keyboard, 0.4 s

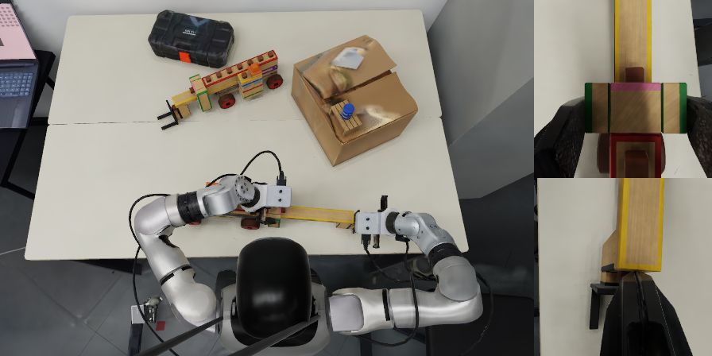R 220 944 209, -55 79 26, 2 -30 95, 0. L 9 917 230, 52 85 -4, -9 0 -100, 63. Camera 1034, -1 95 32, 100 1 0

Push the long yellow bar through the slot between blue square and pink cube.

R> a11 r2 s1 L> d1 x40
